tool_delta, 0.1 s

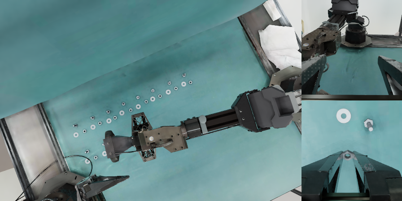R -26 708 -50, -7 100 -1, -27 -1 96, 11. L -45 453 -161, 89 -3 45, 45 0 -89, 62. Camera 760, 0 99 11, 100 0 0

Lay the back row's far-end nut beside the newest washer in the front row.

R503498500501502500489 L500500500500500500500
